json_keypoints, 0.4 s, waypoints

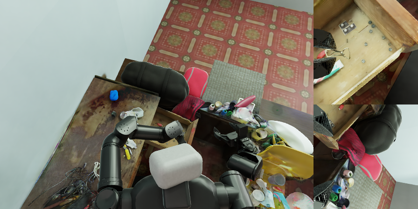R 374 -346 120, 79 19 -59, 24 -97 1, 92. L 396 -46 -79, 16 11 -98, -43 90 3, 16. Camera 31 53 1198, 42 -2 -91, -6 -100 -1
{"right": {"points": [279.7, -368.9, 190.9, 360.4, -291.7, 119.5, 387.4, -400.8, 120.7]}, "left": {"points": [376.1, -59.7, 38.9, 387.9, -29.9, -78.1, 403.2, -62.3, -79.4]}}

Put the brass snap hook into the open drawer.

{"left": {"points": [386.2, -51.0, -46.5, 400.7, -26.4, -163.5, 409.8, -44.1, -164.4]}}
